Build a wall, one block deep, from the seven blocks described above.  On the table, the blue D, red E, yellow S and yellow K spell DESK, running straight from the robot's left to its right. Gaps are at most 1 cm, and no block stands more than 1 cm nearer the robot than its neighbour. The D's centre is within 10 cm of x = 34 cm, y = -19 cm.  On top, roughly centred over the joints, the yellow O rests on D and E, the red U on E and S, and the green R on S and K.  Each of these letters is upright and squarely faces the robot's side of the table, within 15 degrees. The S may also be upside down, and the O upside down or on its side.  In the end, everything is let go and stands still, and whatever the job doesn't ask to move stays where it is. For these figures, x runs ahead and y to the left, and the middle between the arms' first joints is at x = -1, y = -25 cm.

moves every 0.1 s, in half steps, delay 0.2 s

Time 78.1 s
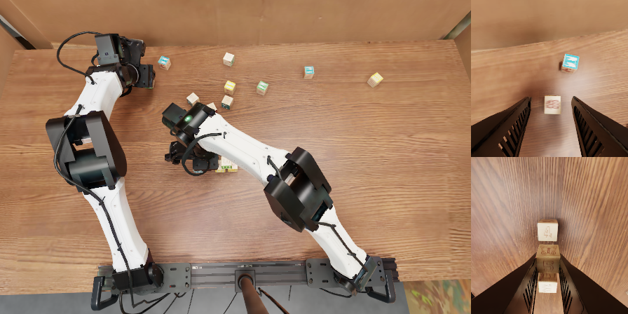C570 R481689310499600500496500600030 L426689387507578562599501488055

R499494498 L503534490
R499492498 L502526493
R497492500 L502522493
R497494500 L502520493
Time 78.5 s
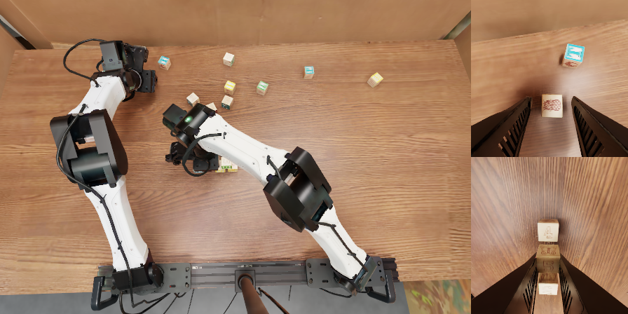C570 R481690309500600499496501600030 L426694386507579561599501488055

R497502500 L501520492
R497508500 L501518492
R497510500 L501516494497500500464
R497512500 L500508497497500500464
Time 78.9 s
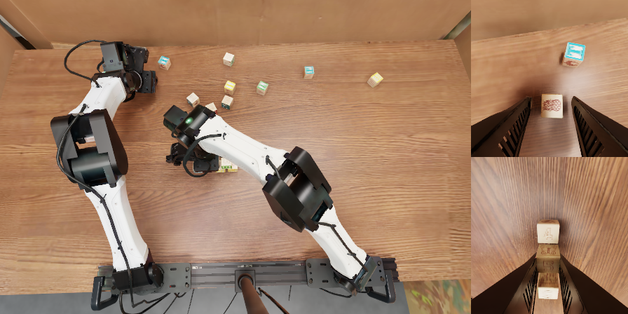C570 R481692309500600500496500600030 L427695386507579560599500488055

R499516498 L502502499500500500484
R500518497 L502502499500500500492
R500518497 L500502497498500501492
R500516497 L500502497498500501492
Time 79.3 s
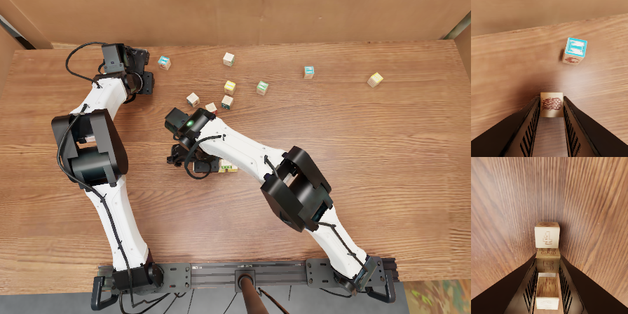C570 R480694309499600500496500600030 L427696386507580560599500488029

R499512498 L500472503501500502490
R500510497 L499442508504500502490
R500510497 L498412514507500502490
R500510497 L496408518511500501490
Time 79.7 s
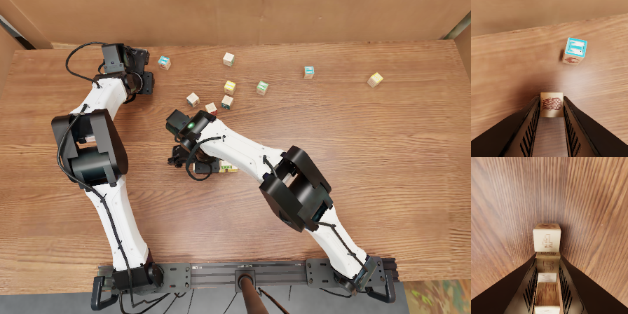C570 R480696309498600501496499600030 L427696385507580559599500488029

R500508497 L494408525515500503490
R500508497 L496412527518500504490
R500508497 L496414527518500504490
R500506497 L496416527518500504490
